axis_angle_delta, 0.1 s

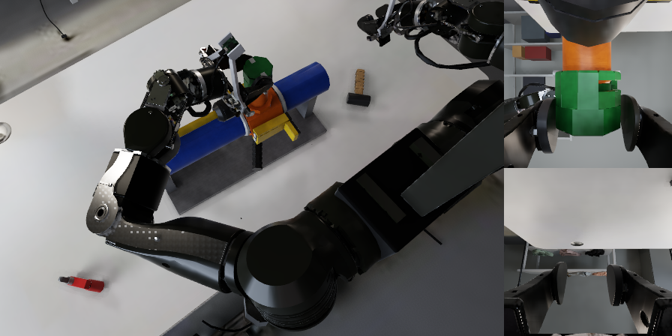R 360 -399 196, 82 3 -57, -3 100 0, 51. L 334 -47 286, -3 -93 -36, 100 -3 0, 56. Camera -6 206 852, 30 -21 -93, -58 -82 0

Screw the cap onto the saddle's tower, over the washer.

right position: 0.0 0.0 0.0; gripper: 5.1
left position: -0.1 -0.1 -0.5; rotation: -0.03 0.52 -0.85 0.5; gripper: 4.2
